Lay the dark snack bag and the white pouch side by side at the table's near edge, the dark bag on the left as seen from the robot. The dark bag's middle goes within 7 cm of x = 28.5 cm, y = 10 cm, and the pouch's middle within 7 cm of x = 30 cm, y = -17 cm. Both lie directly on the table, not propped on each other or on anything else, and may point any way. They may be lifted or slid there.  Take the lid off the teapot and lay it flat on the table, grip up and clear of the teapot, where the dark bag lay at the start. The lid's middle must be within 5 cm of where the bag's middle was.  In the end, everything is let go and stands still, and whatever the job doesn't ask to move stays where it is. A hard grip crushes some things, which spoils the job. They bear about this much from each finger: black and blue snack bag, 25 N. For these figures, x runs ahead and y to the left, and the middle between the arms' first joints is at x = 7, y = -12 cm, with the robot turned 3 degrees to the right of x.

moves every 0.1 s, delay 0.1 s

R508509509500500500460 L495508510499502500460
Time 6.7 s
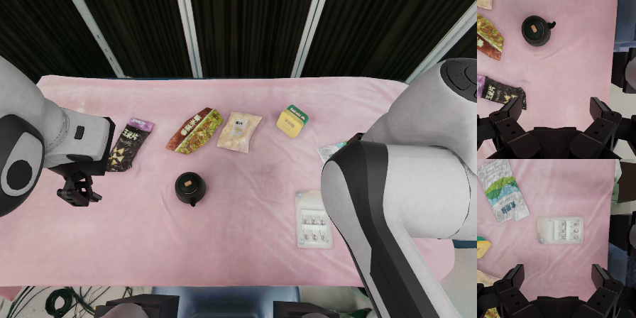C567 R556635294501600501496501400085e549551176 L429636299502600500497500400085e424551181

R516518518500500500460 L491517520498503500460
R524527526500500499460 L487525530497505501460
R523527522498500499460 L487525528497504501461
R527531524497499498460 L484528531496505502476
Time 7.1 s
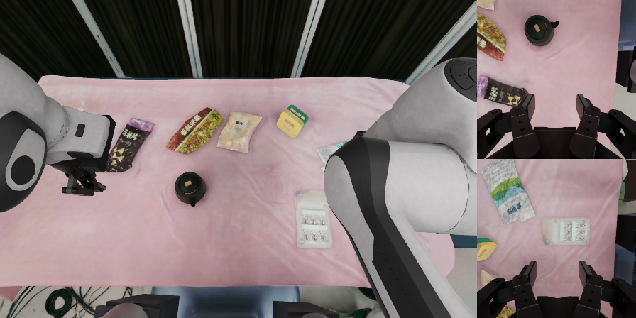C567 R558637298500600503495503400049e549549179 L428638302503600500496500400046e424550185

R529532526497499498469 L482529534495506502487
R532532531498498497479 L480530537495507502500
R527525525498498498494 L482524531496505502500
R528526526498498498500 L482526533496505503500
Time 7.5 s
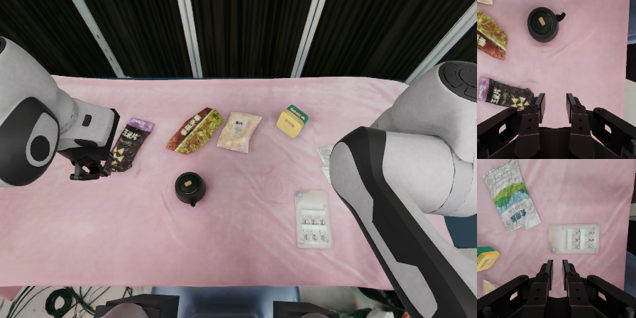C567 R564645305500600503494503400014e550546189 L425645310503600497491498400028e424546197

R529527528498499497500 L481527534496506503500
R532529531498499497500 L479529536496507503500
R527525525498499497500 L482524530497505502500
R528527526497498497500 L481526531496505502500
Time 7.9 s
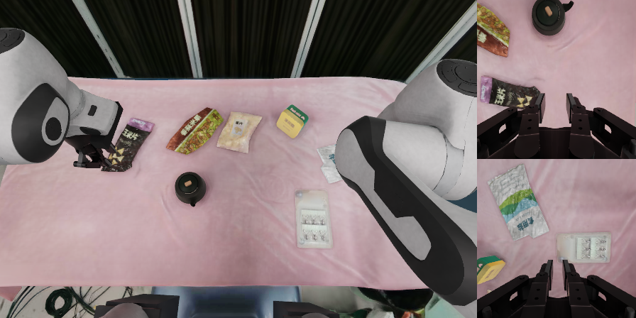C567 R570651311500600503494503400014e551544199 L422651317501600495488495401028e423543209

R530529528498498497500 L480528533496506502500
R532531531498498497500 L479530536496507503500
R528526525498498498500 L481526531497506503500
R529528526498498498500 L481528532497505503500
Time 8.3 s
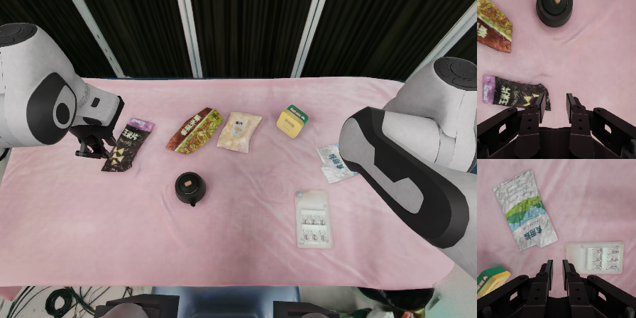C567 R577659319501600503494503400014e553543213 L418658326501600492483492402028e423543223

R529530528498498498500 L481529533497506502500
R531532531 L479530536497507502500
R525527525 L481525530497506502500
R525530526 L481528531497505502500
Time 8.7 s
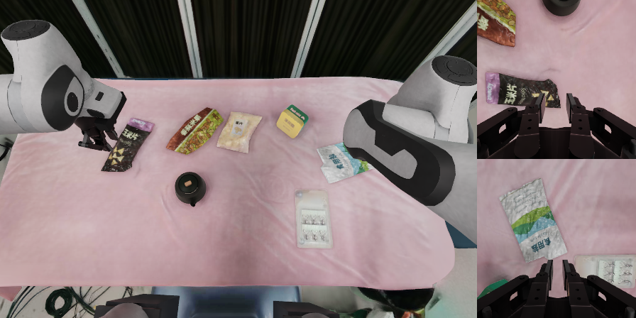C567 R584666326503600502495503400014e555544225 L414665334499599490479490403028e423545235

R525532527499499499500 L482531532497506502500
R526535530 L481535534497507502500
R521529525 L484529528497506502500
R520533524 L484533527497506502500
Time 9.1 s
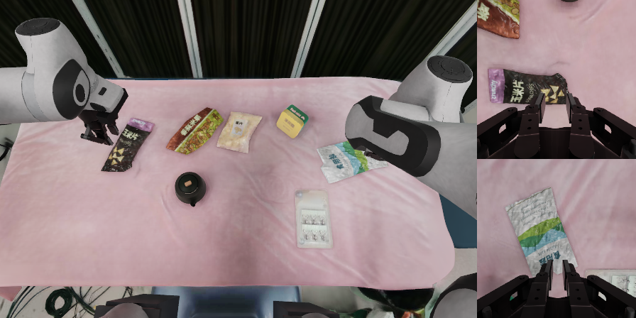C567 R591673332505600502496502400014e557547236 L411672341498599488474487404028e423549246

R520537525 L484536527497506502500
R520539525 L483538527497506502500
R517535521 L485533523498505502500
R515534519 L486532520498504502500
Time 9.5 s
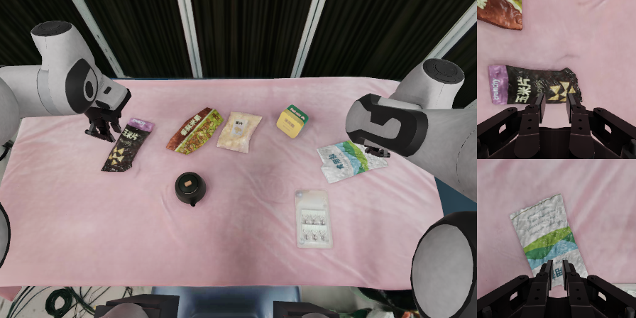C567 R596681338505600502496502400014e559552246 L408680347497599485471485406028e423553256

R512530516500500501500 L488529517499504502500
R509527514 L489525515499504502500
R508524512 L490522513499503501500
R506521511 L490519511499503501500
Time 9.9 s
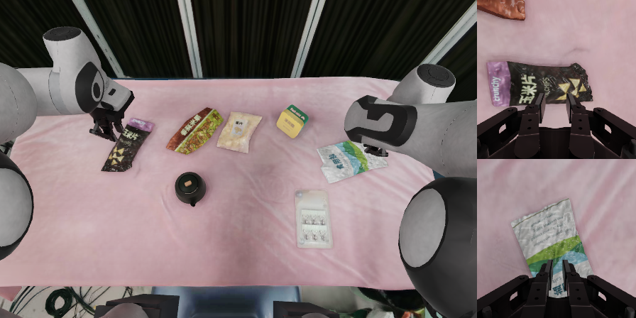C567 R599689341506600501496502400014e561556254 L406687351496599484469483406028e423558264

R505518510 L491517510500503501500
R504516509 L492515509
R504515508 L493515509
R503515508 L493514508
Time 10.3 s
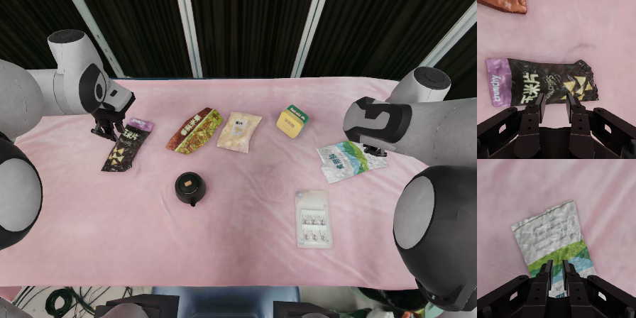C567 R601693343506600501496501400014e562558257 L405691353496599483468483407028e422560267

R503515508 L493514508
R502514507 L493512507
R501511506 L494510506
R500509505 L494508505
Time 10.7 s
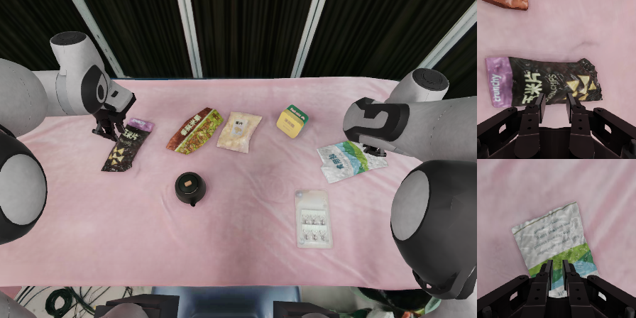C567 R602695344506600501496501400014e562560259 L405693354495599483468483407028e422561268

R500507505 L495507505
R500506504 L496506504
R500506504 L497505502
R500507504 L499503501
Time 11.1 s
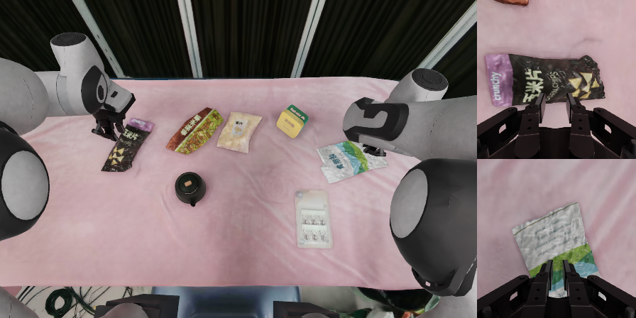C567 R602695344506600501496501400014e563560259 L404694355495599484467483407028e422562269

R499507503 L499502501
R499507503
R499507503
R499507503
R499507503
R500506503
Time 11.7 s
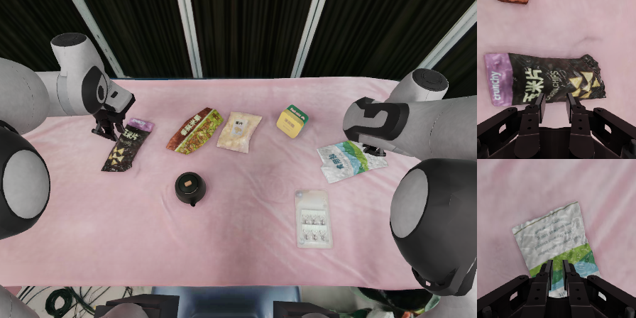C567 R602696344505600501496502400014e563560259 L404694355495599484467483407028e422563270

R501505503
R501503502
hold
hold
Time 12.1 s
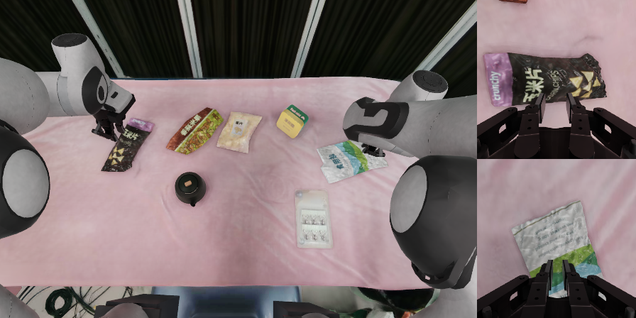C567 R602697345504600501496502400014e563561261 L403695355495599484467483407028e422563270

R499498500
R499498500
R499498500
R499498500
R499498500
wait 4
R499502499 L500502500
R498505499 L500505500
R498505499 L500506500
R497508499 L500508500
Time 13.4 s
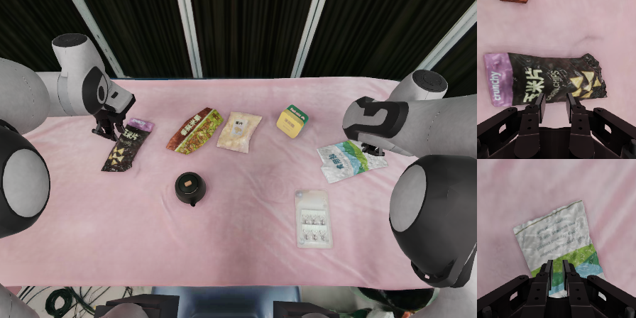C567 R602697345504600502496502400014e563562261 L403695355495599484467483407028e422563270

R497511499 L500510500
R498511499 L500509500
R498512500 L500509500
R498513500 L500509500
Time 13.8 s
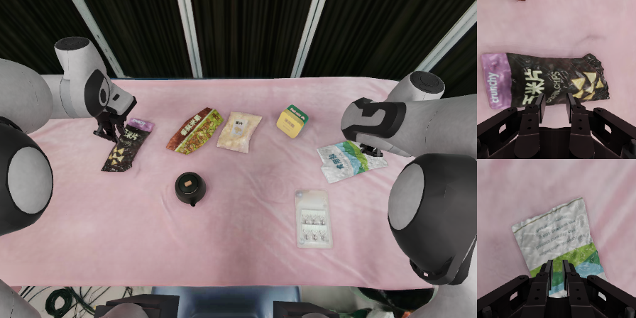C567 R601699345504600502496502400014e563562262 L403698355494598484466483407028e422564271

R498511500 L500507500
R498512500 L500508500
R498512501 L500509501
R498511501 L500508501
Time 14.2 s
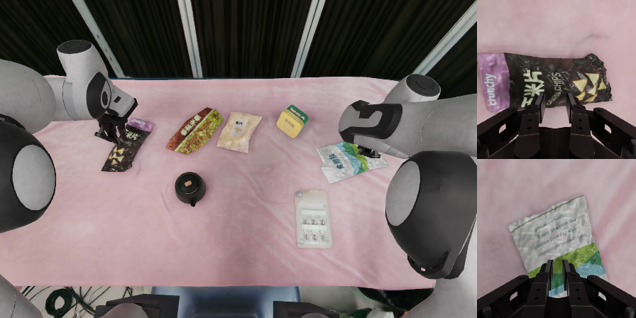C567 R600701345504600501496502400014e564563263 L403700355494598484466483407028e422565272

R499511501 L500509501
R499512501 L500509501
R500511501 L500508501
R500511501 L500508501
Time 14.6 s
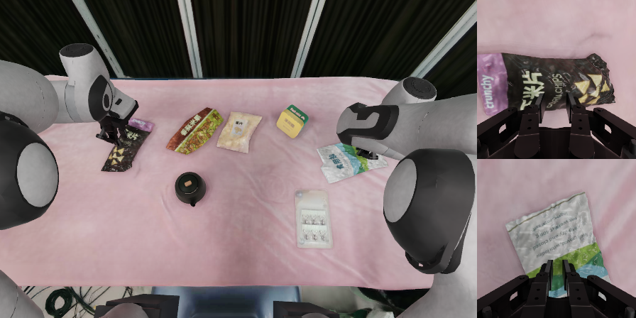C567 R600704345504600501496502400014e564564264 L403702355494598484466483407028e421566273

R501512501 L500509501
R501511501 L500508501
R501512502 L500511502
R500500500 L500500500
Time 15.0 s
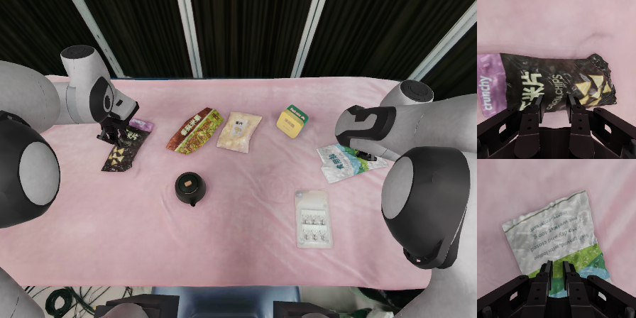C567 R600706345504600501496502400014e564565265 L403703355494598483466482407028e421566274

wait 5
R500505500 L500502499
R500512500 L500506499
R488514499500504499500 L500508491
R476516499500508499500 L500510484500501500500
R461517495500510499500 L499512477
R449519489499510499500 L499511469499502500500
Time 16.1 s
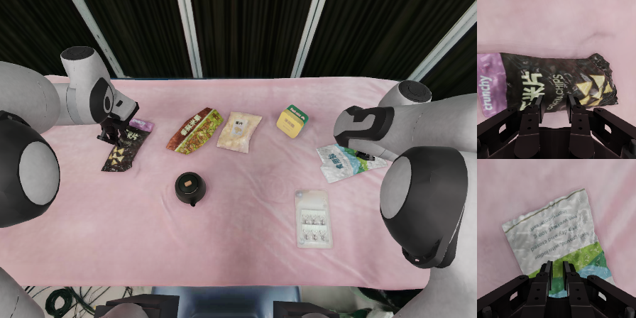C567 R598706346504600502493503400014e563565265 L403704355494599485466483407028e421566274

R449520485499508500500 L499510465
R449518481498507500500 L500508459498503500500
R447518477497506500500 L500507453497503500500
R442521473497507500500e474498500 L501508451497504500500
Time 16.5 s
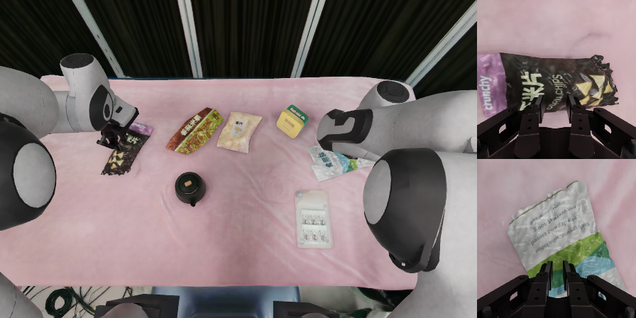C567 R588707348505600504487505401014e559565266 L403705351494599486465485408028e421565272

R429523470497508500500 L501508448497504500500
R428522467496507500500 L501508446497505500500
R432524464496509501500e470498499 L500509446497505500500
R437526463495507500500 L500510454497504500500
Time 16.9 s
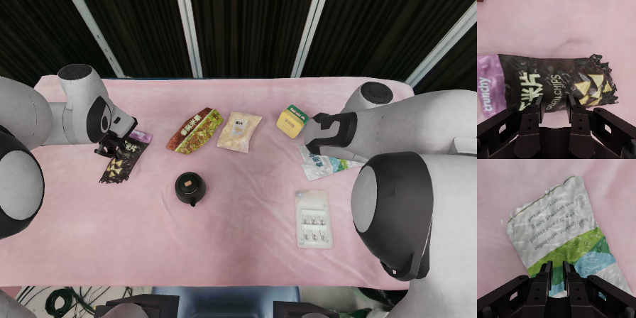C567 R578707348505600506482506402014e555564265 L403705343493599486462485409028e421562269

R437526461495505500500e471499499 L500510454497504500500
R443528461495505500500 L500511461496503500500
R444528460494502500500 L500511458496505500500
R450529460494502500500e477503502 L500511456496505500500
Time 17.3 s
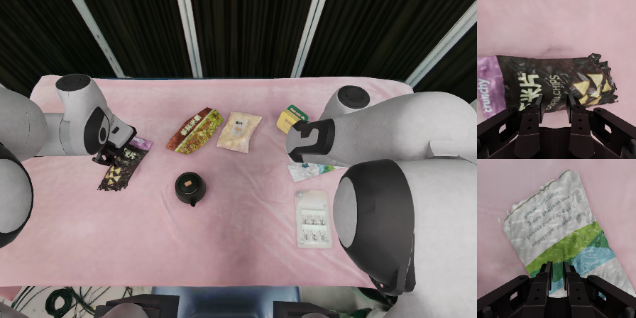C567 R566707347505600507479508403014e550563264 L403705337493599487459485410028e421559265

R456529459494503500500 L499511459497504500500
R454529457493500500500e478503501 L500511457496504500500
R449530455493498500500 L500511458496504500500
R453526457493496499500 L500511459496504500500
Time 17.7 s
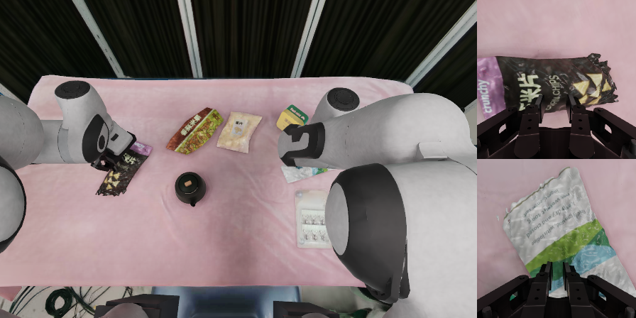C567 R559708346504600507479508403014e547563264 L403705333492599487455485412028e421557263

R463529459493497499500e482504503 L500511462496504500500
R465531458493497499500 L500512463496504500500
R469530460493497499500e485505504 L500512465496503500500
R468531459493497499500 L500512466496503499500
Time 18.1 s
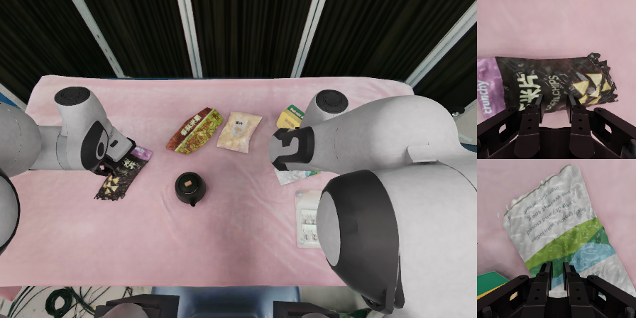C567 R553708344504600507482508402014e545562262 L403705330491599488452485414028e421556261

R471528460493497499500 L500511467496502499500
R475528462493498499500 L500511467496502500500
R478526464493498499500 L500511468496502500500
R482526465493499498500 L500511469496501500500
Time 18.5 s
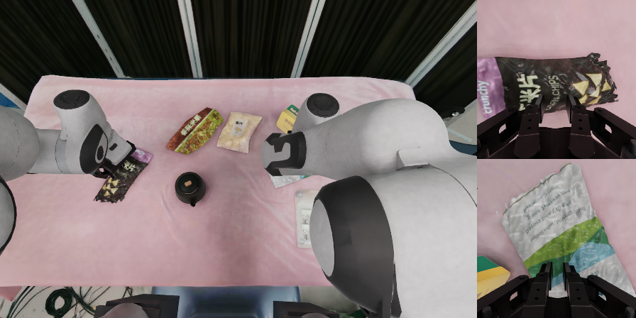C567 R548708342504600507485508401014e543561261 L404705328491599488450485415028e421555260

R485525467493499498500 L500510471496501500500
R487523468493500498500 L500511472496501500500
R489523468493500498500 L500511474496501500500
R500500500500500500500 L500500500500500500500
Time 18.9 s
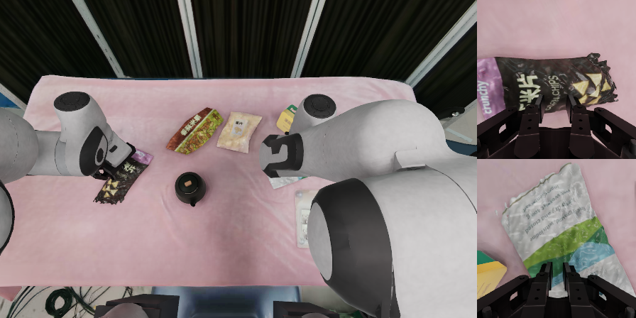C567 R546708342504600507486507401014e542561261 L404705327491599488449485415028e421555259

hold
R500499499 L500499500
R500500499
hold
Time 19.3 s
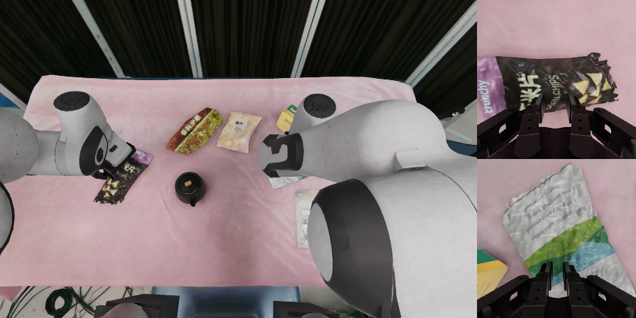C567 R546707342503600507486508401014e542561261 L404705327491599488449485415028e421555259

hold
hold
hold
hold
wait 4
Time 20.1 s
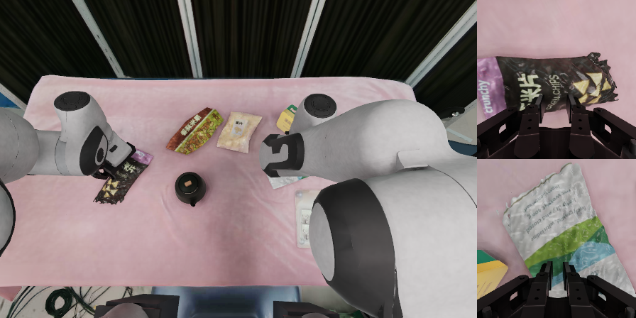C567 R546707342503600507486508401014e543561261 L404705327491599488449485415028e421555259

hold
hold
hold
hold
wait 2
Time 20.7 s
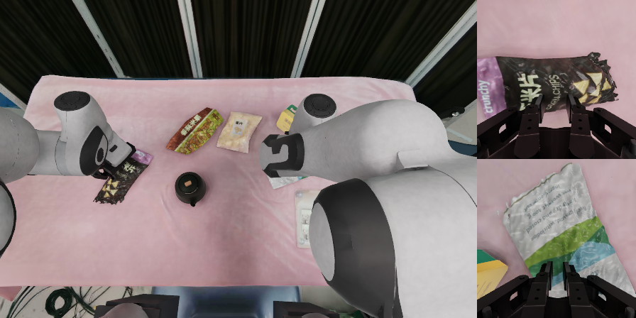C567 R546707342503600507486508401014e543561261 L404705327491599488449485415028e421555259

hold
hold
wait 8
R501506498496500499500 L501502498498500500500
R501513498493500498500 L500506498496500500500
